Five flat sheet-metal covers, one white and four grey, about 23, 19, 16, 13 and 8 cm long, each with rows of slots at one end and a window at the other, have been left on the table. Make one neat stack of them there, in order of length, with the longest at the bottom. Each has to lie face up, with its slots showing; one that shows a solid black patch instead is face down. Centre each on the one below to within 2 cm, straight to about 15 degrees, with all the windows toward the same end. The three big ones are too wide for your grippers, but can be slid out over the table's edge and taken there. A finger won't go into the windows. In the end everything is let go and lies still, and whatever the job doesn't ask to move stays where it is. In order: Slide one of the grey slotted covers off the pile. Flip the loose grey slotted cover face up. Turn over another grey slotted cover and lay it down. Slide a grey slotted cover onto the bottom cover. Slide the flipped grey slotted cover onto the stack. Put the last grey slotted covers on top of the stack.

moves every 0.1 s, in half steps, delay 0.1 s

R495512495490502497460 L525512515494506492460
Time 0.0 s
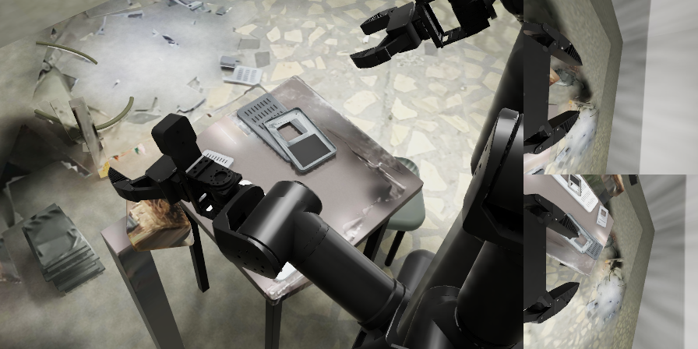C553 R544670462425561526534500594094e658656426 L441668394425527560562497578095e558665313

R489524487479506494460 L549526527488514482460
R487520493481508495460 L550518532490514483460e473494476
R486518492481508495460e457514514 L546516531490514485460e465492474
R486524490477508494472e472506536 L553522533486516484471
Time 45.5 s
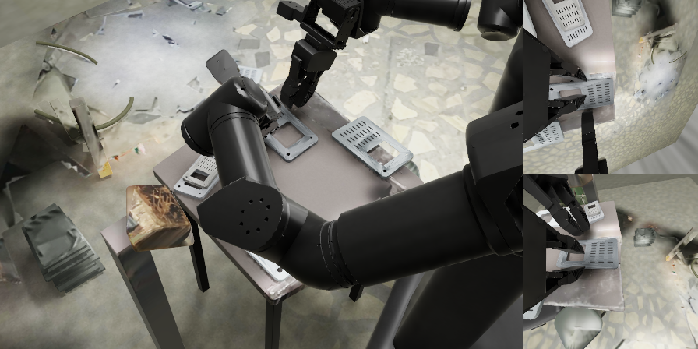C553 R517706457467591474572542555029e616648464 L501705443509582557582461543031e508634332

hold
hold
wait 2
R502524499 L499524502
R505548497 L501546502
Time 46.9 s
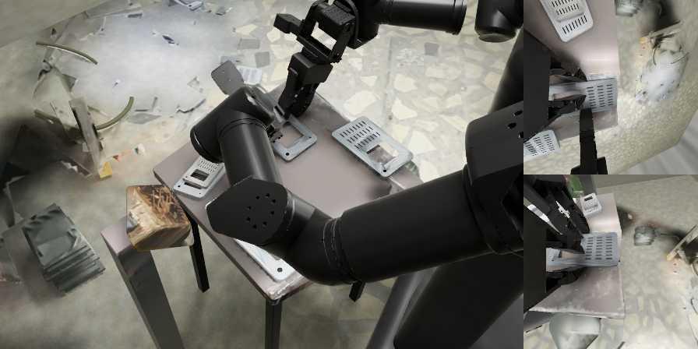C553 R516714456467591475572542555029e614648464 L502713444508582556582462544031e511637334

R496462493 L511458507
R494440492 L511436507
R493456494 L508450510
R493482494 L510476511
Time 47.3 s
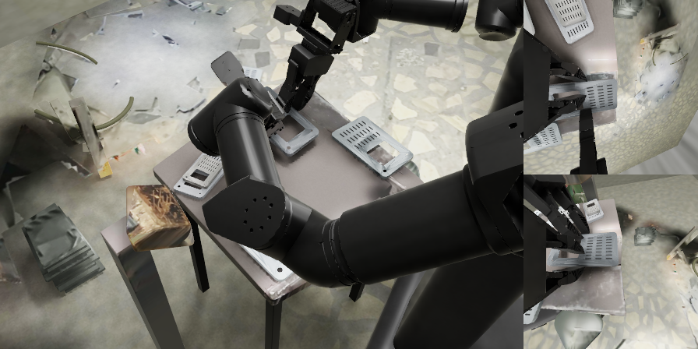C553 R516707455468591475573541555030e614648464 L502707444508583556582463544031e510636333

R496496493 L513492507
R496498493 L513492507
R498498493 L513492507
R498498493 L513492507
R496496493 L513492507
R496496493 L513492507
R493496463 L510492478
R489496433499498502500 L505492448501500498500
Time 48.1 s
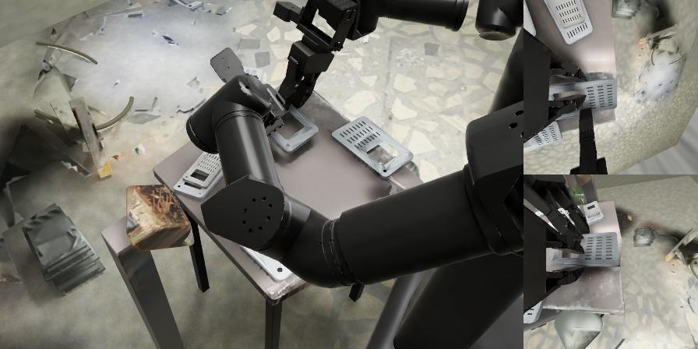C553 R515706455467591475573541555030e614648464 L502705443508582556582463544031e509635331

R486498420497494503500 L504496439
R487498422498494501500 L505494441502498499500
R487498422 L506492439
R488496420 L506496439501498496500
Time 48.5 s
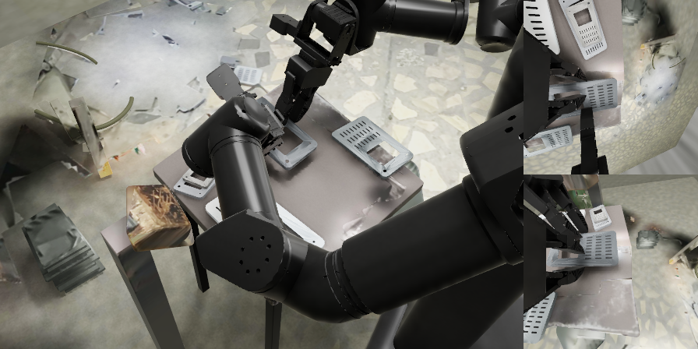C553 R513706442467591475572541556030e614651459 L500705430506583556581463546031e508636319

R490496421498496501500e494510482 L507494442
R488496418498494501500e490506485 L508492438503500497500
R487496422497494503500 L506492444
R485494424497494503500 L506492444503498497500
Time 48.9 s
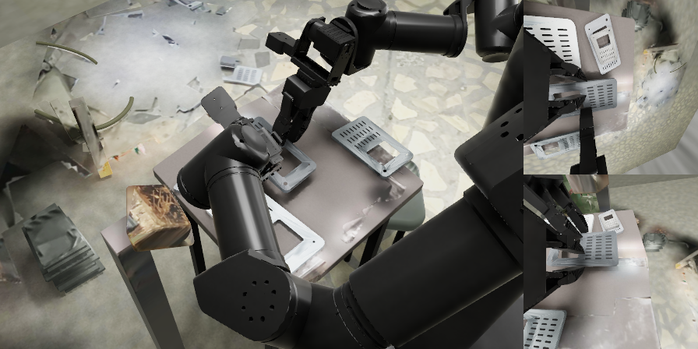C553 R512706428468591474571541558030e612654454 L498705416505583556580463548031e509635305

R488496420 L508494440
R490496421 L507496442503500497500
R490496421498496501500e483502487 L507496442503500497500
R489496416498494501500e477498492 L506496437503498497500
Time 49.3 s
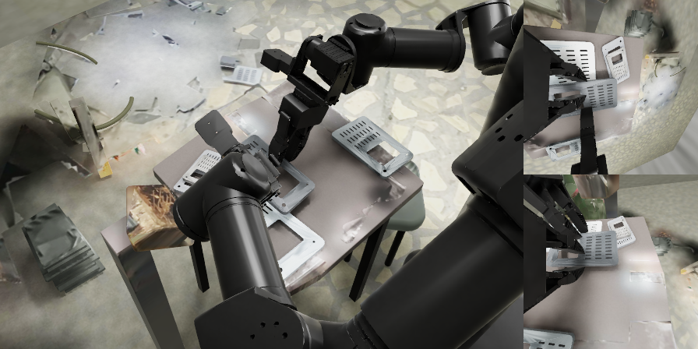C553 R510707415468591474570541559030e610656449 L497705403504583556579463549031e511631293

R487496422498492501500 L506498444
R487496422498494501500 L505498443502498499500
R487496424 L506498444
R490498429e476496490 L509498449
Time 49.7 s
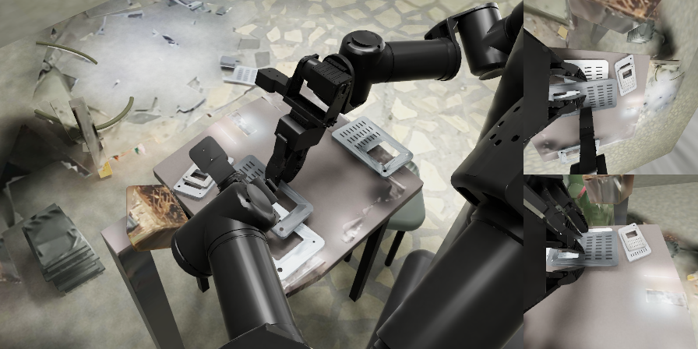C553 R508707402469591473568541561030e606656446 L495705389502583556578463551031e514626281

R493498448e480490507 L512498470
R492500461499496502500 L511500482503500497500
R493502463 L510502484
R493502463497496503500 L511504482
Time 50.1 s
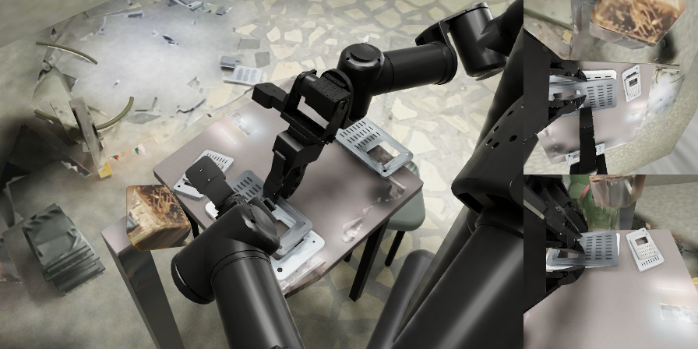C553 R507708394470591473567541562030e603656445 L494706381501583556577464552031e516622275

R492500467e484492506 L511502488
R494500474e482488514 L512500495
R495502486 L513502505
R496506491 L514506510
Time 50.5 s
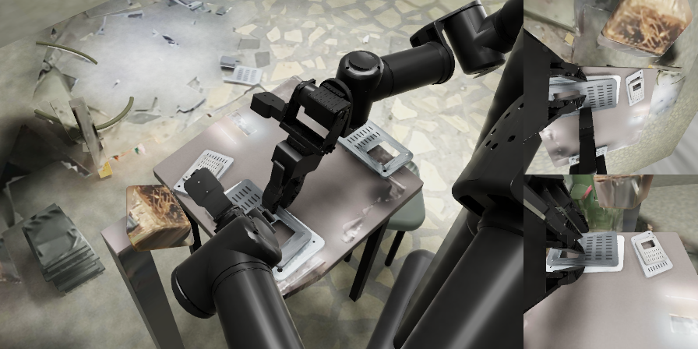C553 R506709390469591472567541562030e601655446 L494708377501583556577464552031e517620273

R496508491 L515508512
R496508491 L515510512
R496508491e489490512 L516510510
R497504489e488488515 L516506510
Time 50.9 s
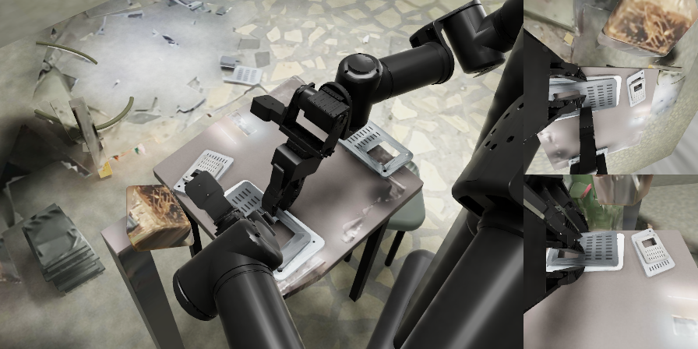C553 R506711390469591472567542562030e600654446 L494710377501583556577464552031e517621273

R498502491 L517500513503502495500
R500500494 L517498513503502495500
R500500492 L517498513503502495500
R500500492 L517498513503502495500
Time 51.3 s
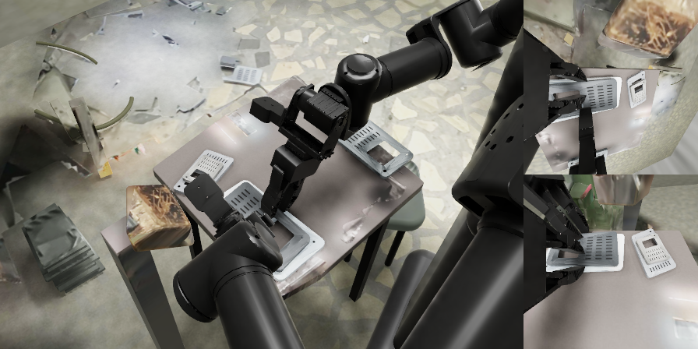C553 R506712389469591472566542562030e599653448 L493711377501583556577464553031e517622273

R500498492 L519498513
R500498492 L520496511
R500498492 L518496511
R500498492 L518496511
R505500497 L513498507
R510500503 L508500502
R512492503 L503496497
R511486505 L496490493
R515472512 L497472497
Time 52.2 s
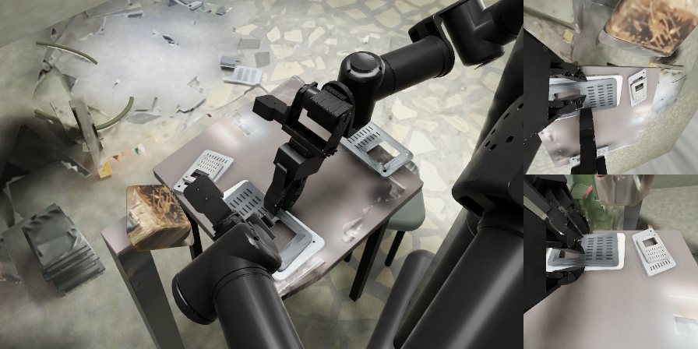C553 R507711390469590471566543562030e601653450 L494710377503582557577461551031e517621273

R521462516 L501456504
R534474530e530490535 L522468526500502500500
R549492542e548490544 L543488542
R560506549501502498500 L558496555499504498500
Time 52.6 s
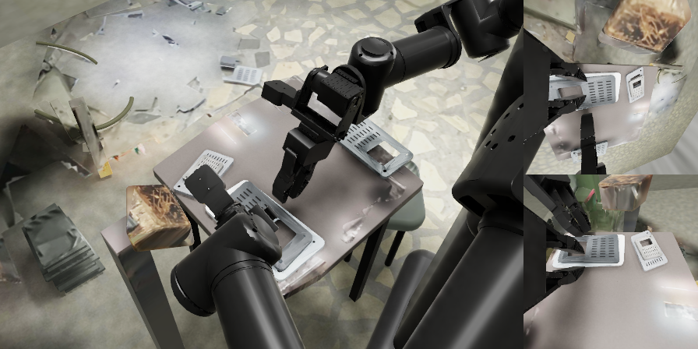C553 R511705393468590471565543562029e604652454 L495705377503583556577462552031e517620272

R559502542 L559500551
R559502544500502500500 L559498553499504498500
R558502546 L559500553
R535500526 L537500532
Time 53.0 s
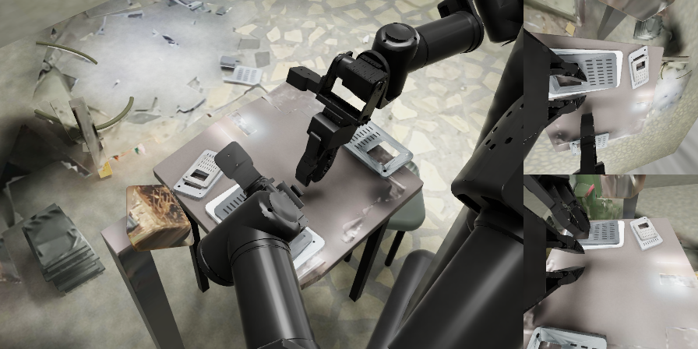C553 R524706404468591472567543561029e618649463 L508705389505584554577462551031e517627278

R534500528500502500500 L537498532499502496500
R547500535 L543500540
R560504549 L559498553499504498500
R559502544501502498500 L559500551
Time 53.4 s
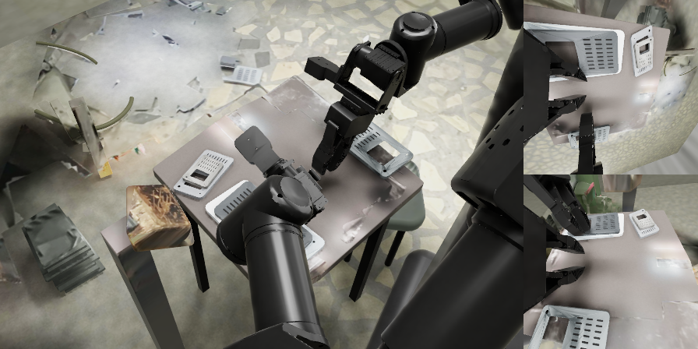C553 R532706412468590472567543560029e627645468 L517705396507584553577462551031e517633285

R559502544 L561498551499504496500
R559502544 L559500551
R536502528e541480511 L533500531
R536502528500502500500e541478509 L533500531
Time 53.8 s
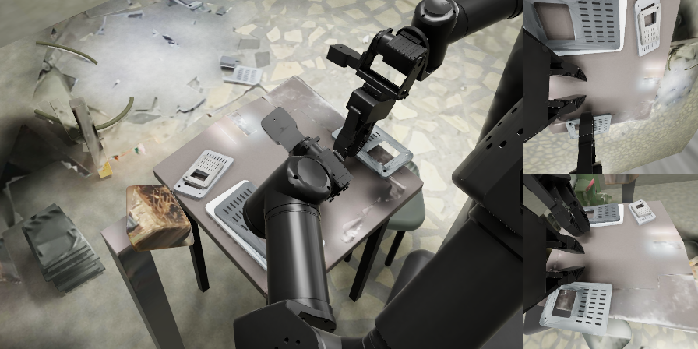C553 R543706420468591472568542560029e639637474 L528705406509585552577461550031e518640293

R549500536 L543502540498502499500
R561504551 L563502550497504495500
R560502547501502498500 L558502548
R560502547 L553500551499502498500
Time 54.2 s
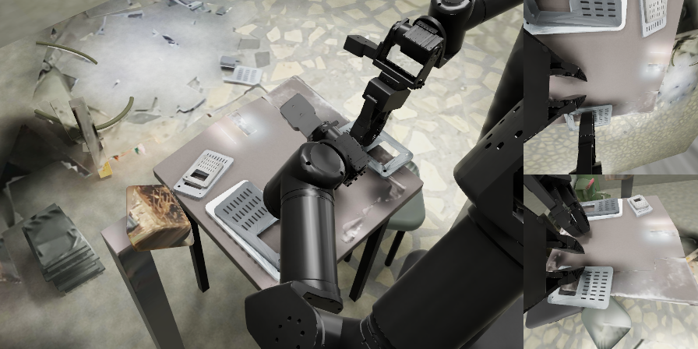C553 R551706427467590472568543559029e646630477 L536706412511585551577461550031e520645300

R555502543 L552500547
R536502528 L533500531e520522534
R530502520 L527502524499502498500
R530502518 L525502523
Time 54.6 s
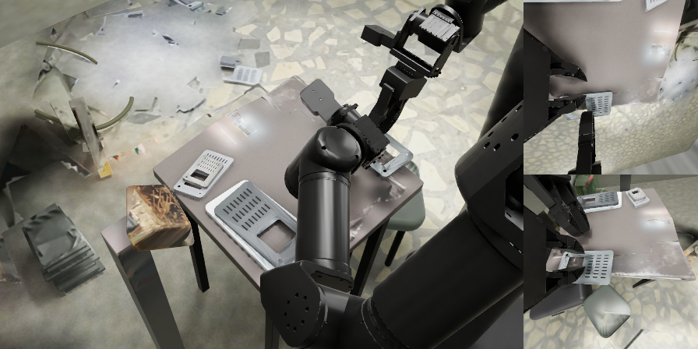C553 R561706436467590473569543558029e653617482 L546706421512586550577460549031e524650310

R531504523501502498500 L524498525
R525502517 L520500520
R519502513 L514502516
R513500512 L513502512
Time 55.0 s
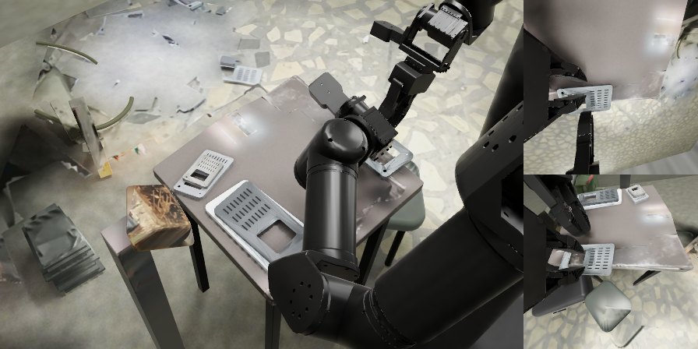C553 R566706439467591473570542558029e656611484 L550706425513586550577460549031e526652314

R512500509 L512502509498500499500
R512502509 L510500509
R513502507 L510500511
R512502509 L507500512
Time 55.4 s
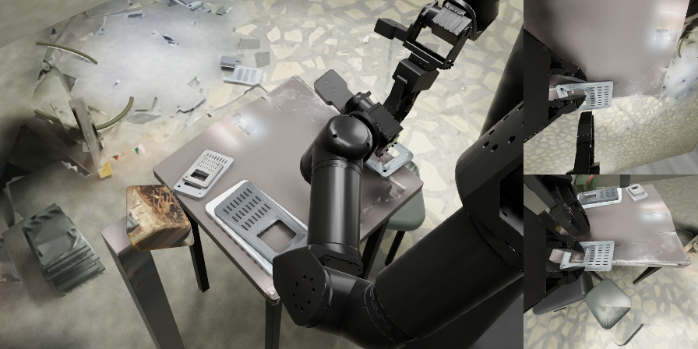C553 R568706441467591473570542558029e656607484 L553706427514586549577460549031e527653317

R511502507 L506500510
R507502504 L503500505
hold
hold
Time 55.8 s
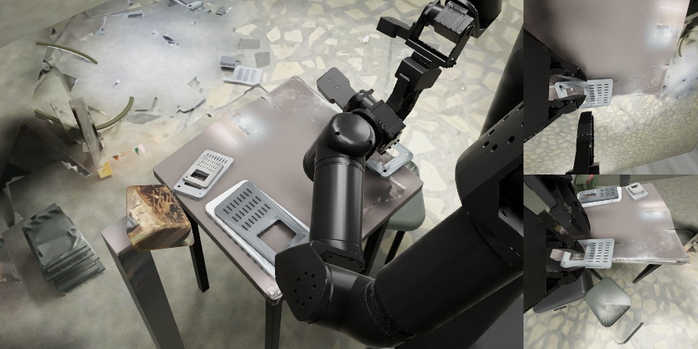C553 R569706442467591473570542558029e657606485 L554706428514586549577460549031e528654318

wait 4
R498524501 L496524501
R496548501 L493546502
R499546498 L498544499
R501530498 L502530499
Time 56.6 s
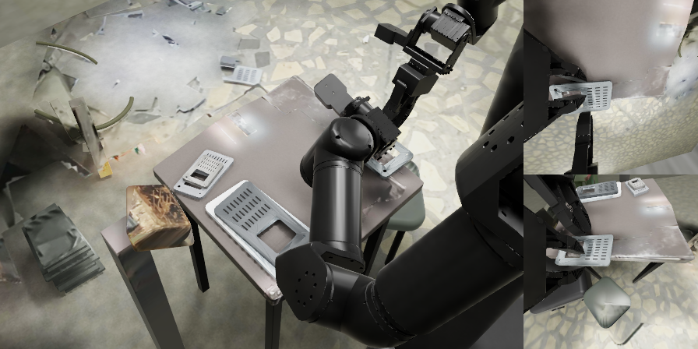C553 R569712443467591473570542558029e656610484 L553711429513586549577460549031e528654318

R493514494 L507512504
R488506489 L513504507
R487500488 L516500510
R488500491 L514500508
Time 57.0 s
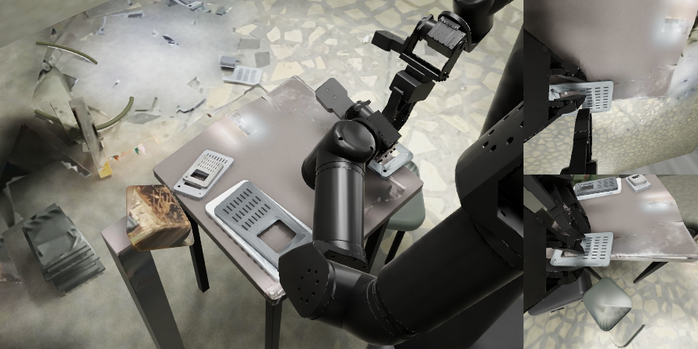C553 R568714441468591473570542558029e656614482 L554714430513586549577460549031e529655319

R490492491 L511492505
R492484490 L514484504
R494456490 L514456504
R491432494 L511432507
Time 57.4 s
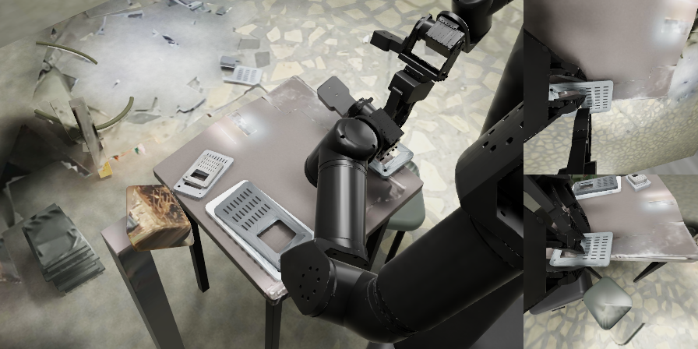C553 R568713441469591474571541558030e656614482 L554712430512587548577462551031e530655320

R489450495 L508448508
R489480493 L509476506
R494494490 L514492504
R494494490 L511492505
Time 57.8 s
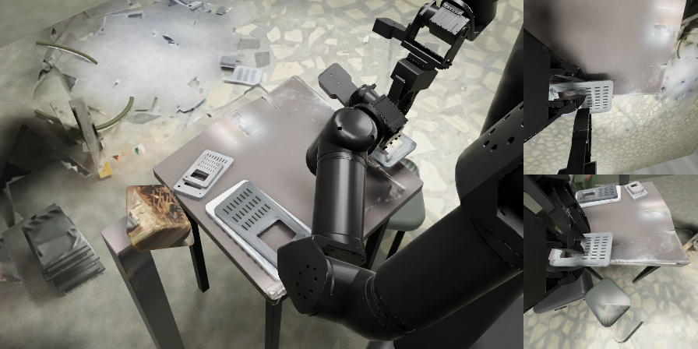C553 R568706441469591474571541558030e656610484 L554706430512587548577462550031e528654320

R494494490 L511492505
R494494490 L512492503
R494494490 L514492504
R494494490 L514492504
R470494472 L490492485
R448494453 L468492465
R436490444497498505500 L455494459501500496500
R439492449497496505500 L459490460
R436492446 L457490458503500497500
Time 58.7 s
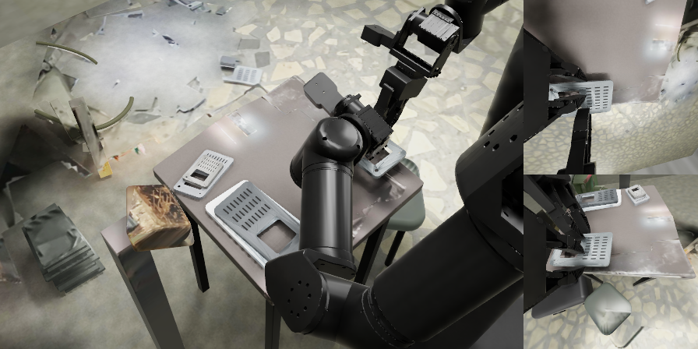C553 R561706435469591474571540558030e653619481 L547706424512587548577461551031e525652314

R439492449 L459490460
R440492447 L459490460502500499500
R438492446498498501500 L457490460
R439492449 L459490460502500499500
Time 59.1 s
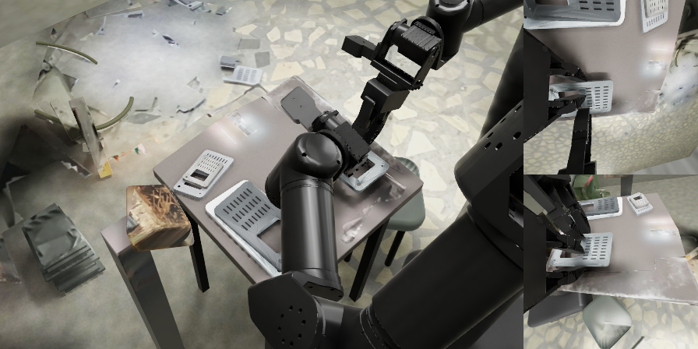C553 R550706427469591474570541559030e646632476 L537705415512587548576461551031e521647305

R437492448499496504500e449558460 L459490460e496482462
R438494446e445556457 L457492458501500496500e496480460
R439492449 L461494461
R439492449 L459494460503498497500
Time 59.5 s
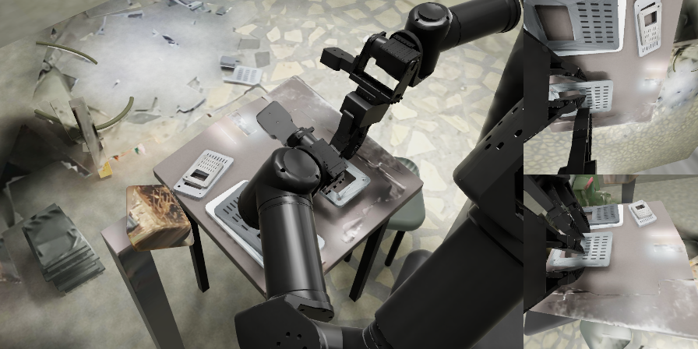C553 R538706416469591473569541560030e634644468 L525705405511587548576461552031e519642295

R438492446 L457492460
R441492447497496503500 L461494461
R441492447 L461494461
R438492446 L457494458501500496500
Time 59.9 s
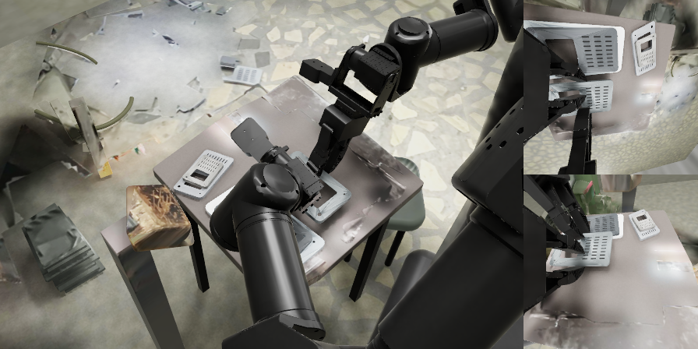C553 R528706408469591473568541560030e623650462 L514705396510587549575461553031e517636288

R440492447 L459496460
R439492449498496501500 L458496462502498499500
R440492447 L459494460
R443492450 L465494462
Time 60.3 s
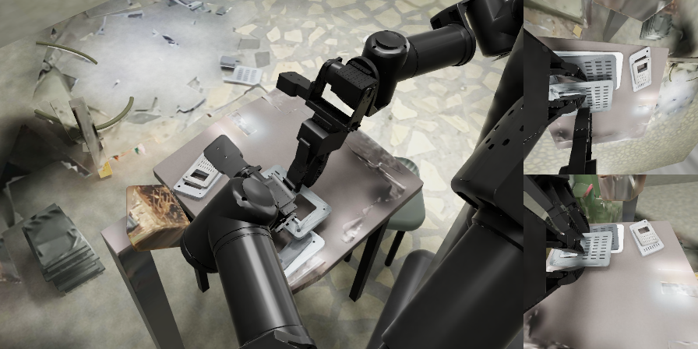C553 R517706399470591472568541561030e611653455 L504704386509587549575461554031e516631283

R465492466 L483496479
R470494473 L489498487
R468498473 L487500486
R467496469e460488494 L486500484
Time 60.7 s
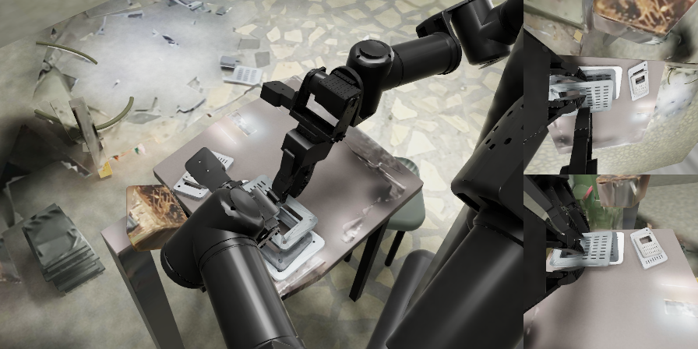C553 R511706394470591472567541562030e604654451 L498705381509587549574461554031e516627280

R472494474e465486501 L491500487501500496500
R476494479 L496498493
R484494483 L501498498
R488498489 L508502502
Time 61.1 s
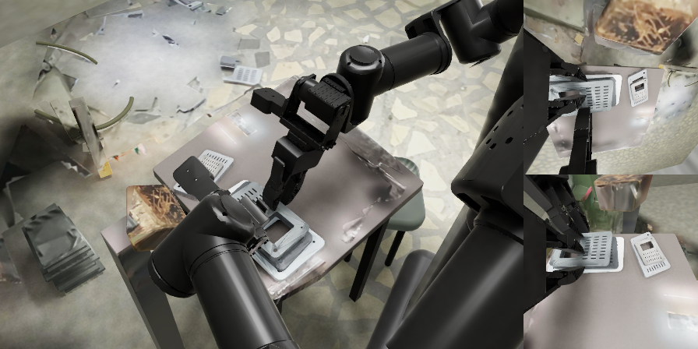C553 R507707390470591472567541562030e599652450 L494705378509587549574461555031e515626279

R492502492 L509506504
R494504492e487490509 L511510505
R494506490e487488511 L513512505
R495508495 L514512508
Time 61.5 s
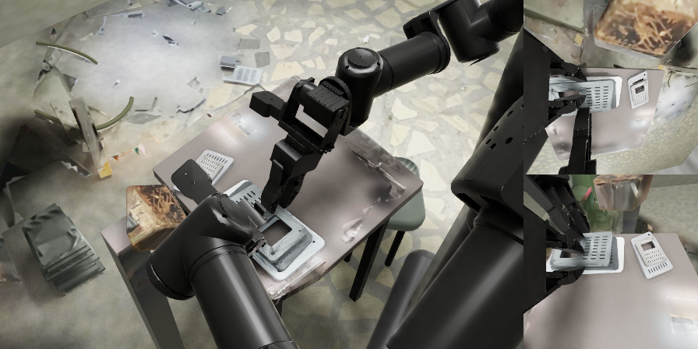C553 R506708389470591471567542561030e598651450 L493707377509587549574462555031e516626279

R495504495 L515508506
R495498495 L514502508
R495496495 L514500508e506510502
R495496495 L514498508
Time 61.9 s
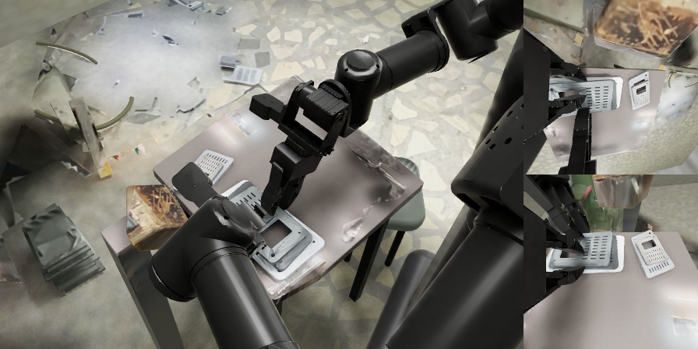C553 R506710389470591472567541561030e597651451 L493709377509587549574462555031e516627279

R493494494 L514498508
R495494495 L514496508
R495494495 L514496508
R495494495 L515496506
R495494495 L515496506
R500496500 L510500503503502497540
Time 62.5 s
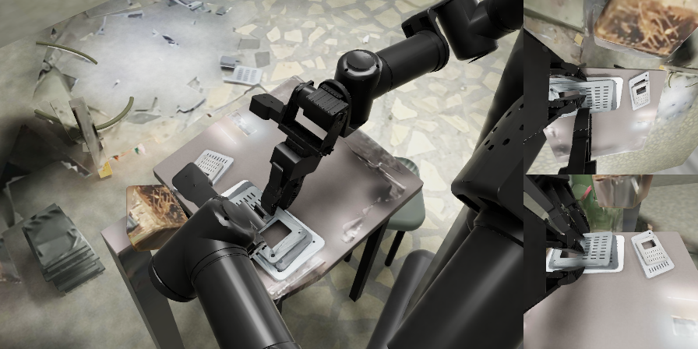C553 R506710389470591472567542561030e597651451 L493709377509587549574462555031e516628279

R505498503 L503502497503502497540
R509490506 L496494491501500498540
R511480507 L490484489500498500531
R524472525 L494474500497500503520
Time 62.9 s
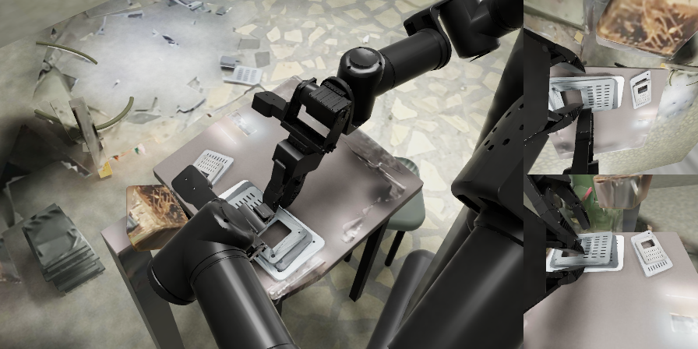C553 R507708390469591471567542561029e599651453 L494708376511586550573459554074e516627279

R538470543 L498468508497500505511
R545472555 L500464516497502505500
R526480527 L499478510
R526482527 L502484525496500509500
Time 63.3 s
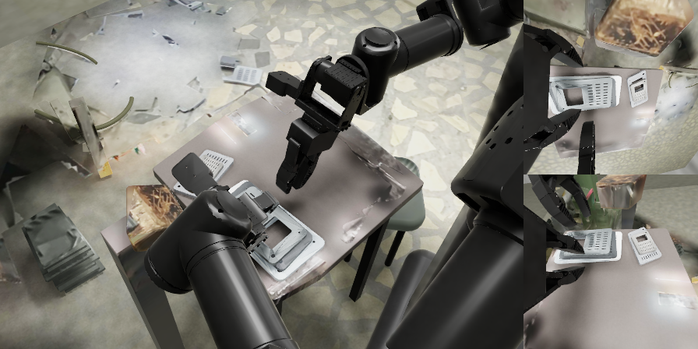C553 R513703398469591471567542561029e606649460 L493703377508588547575463556089e515626280

R538476537 L507490535490500516500
R545474555 L516488548487504517500
R530480535 L512492532491502510500
R531480533 L503494528498512506500
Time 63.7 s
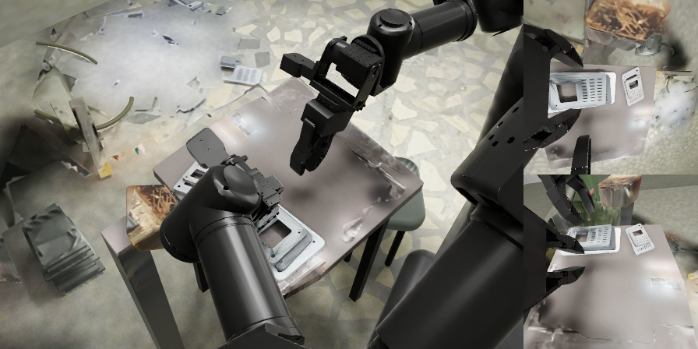C553 R520699406469591471567543561029e614646466 L494702383499592540578476558089e513630286

R539476539 L491500525499520504500
R544472553 L490498529497522503500
R527480532 L493498519497514503500
R510492511 L488500524498520506500
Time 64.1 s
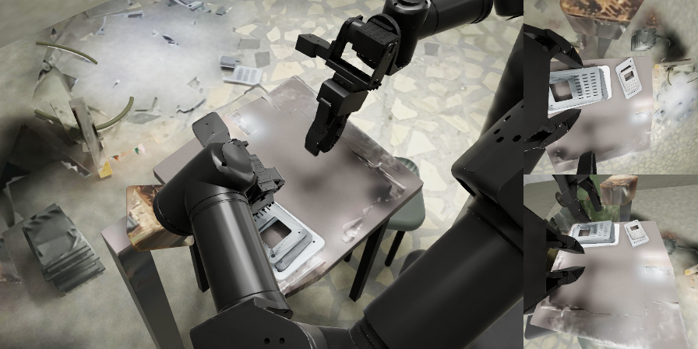C553 R527694415469591471567542561029e621641472 L493702388501592538585479548089e510631293

R503498497e497490510 L481506532496532507500
Re496490509 L479502542496536507500
L479500542496536507500
L478504538496536507500e462454552
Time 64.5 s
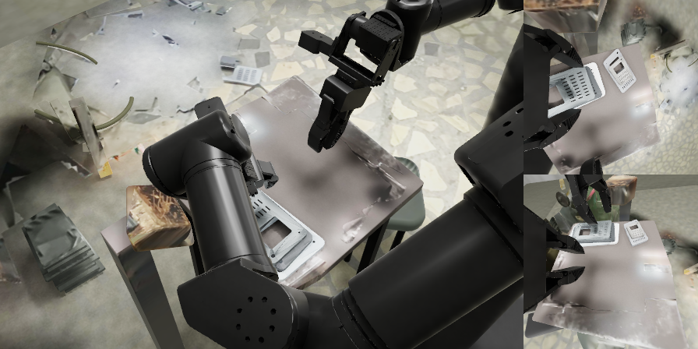C553 R528694415469591471567542561029e622640474 L490703395505593535594484529089e505628303

L476504537496536509500e462448550
L469508531493536511500
L470508534494538509500
L469510531494536509500
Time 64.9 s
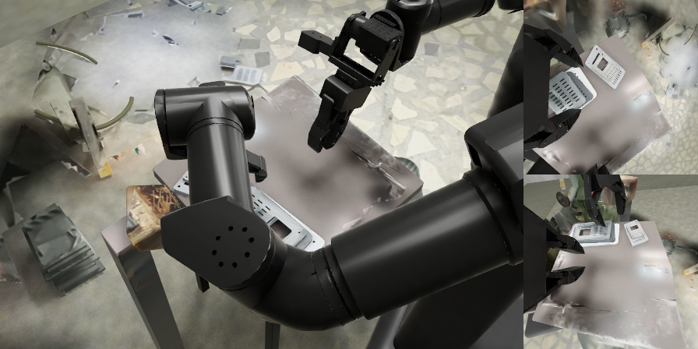C553 R528694415469591471567542561029e622639474 L485704403509595531599489504089e499620313

L466512528494536509500
L464514526496536509500
L460516525496536509500
Re496490507 L474510512495520505500
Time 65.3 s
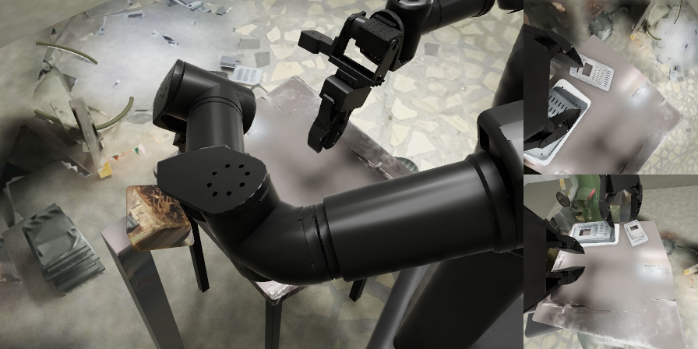C553 R528694415469591471566542561029e622639474 L479707409511596526597495477089e497614324

Re496490509 L479508511495516505500
L478508515497520505500
L477510517497522505500
L483506508498512501500
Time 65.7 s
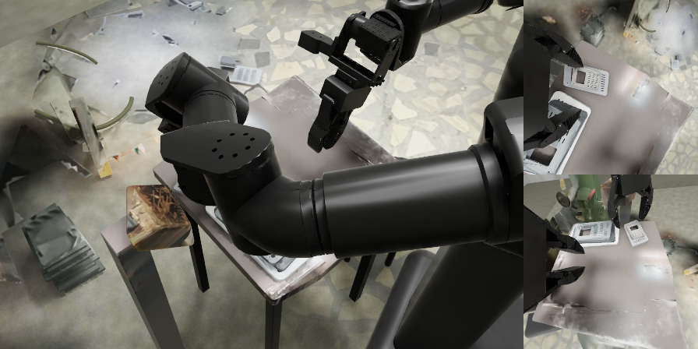C553 R528694415469591471566542561029e621638475 L474709413511597521593498462089e497612330

L488504507499508502500
L488504507499510504500
L490504508498510501500
L490504508498510501500
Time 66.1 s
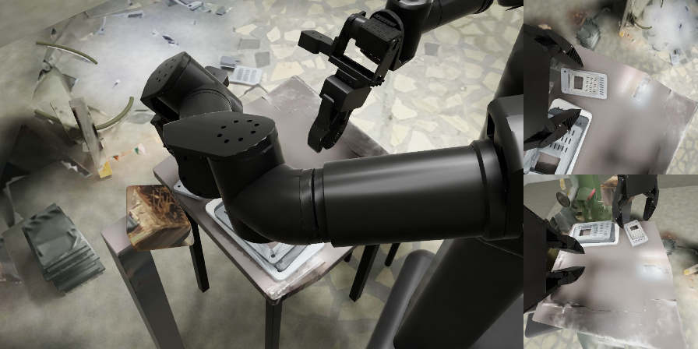C553 R528694415469591471566542561029e621638475 L472710415511597520589499455089e497612334

L488504507499510502500
L490504506499508502500
L488504505499508502500
L493502504
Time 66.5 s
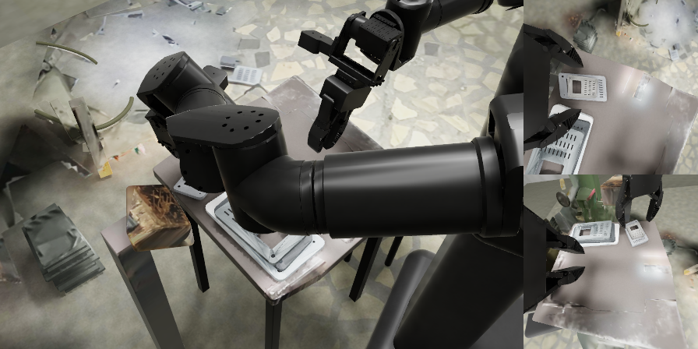C553 R528694415469591471566542561029e621638475 L470711416511598518586500449089e498612337

L496500499
hold
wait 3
L502512501
L502522501
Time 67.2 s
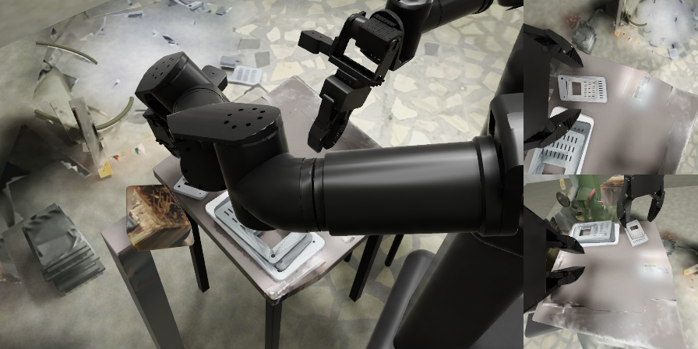C553 R528694415469591471566542561029e621638475 L469711417511598518585500448089e498612338

L504526501
L502516499
L502512501
L502514501
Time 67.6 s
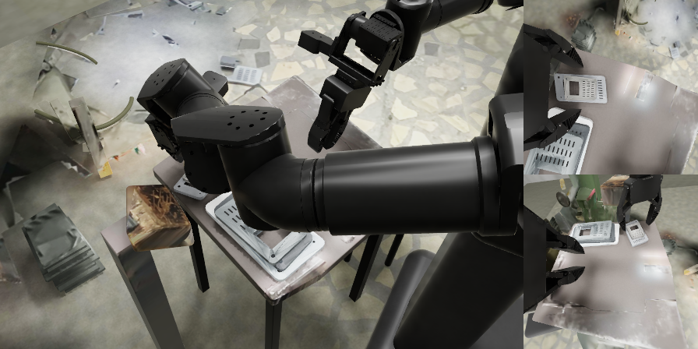C553 R528694415469591471566542561029e621638475 L470714416511598518585500448089e500614339

L504518501
L502518501
L502518501
L502512501
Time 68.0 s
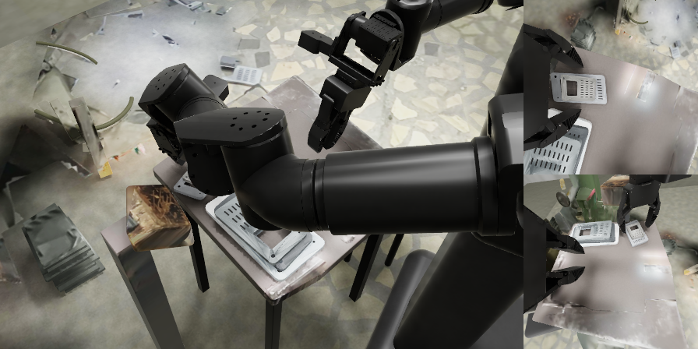C553 R528694415469591471566542561029e621638475 L470717417511598518585500448089e500616340

L502506501
hold
hold
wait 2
L502500501498502499469
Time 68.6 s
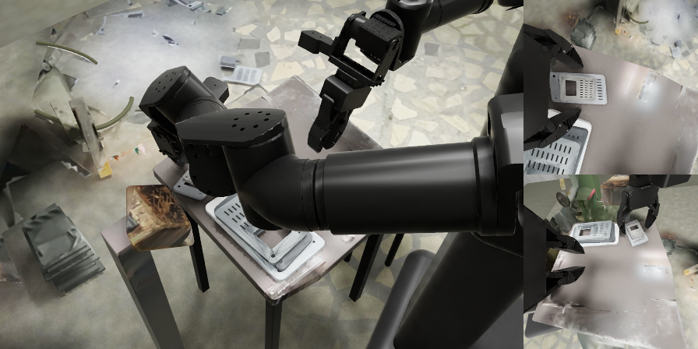C553 R528694415469591471566542561029e621638475 L470718417511598518585500448089e501616341

L502500501498502499469
L500500500500500500473
L498498499499500502488
L501500498500500500492
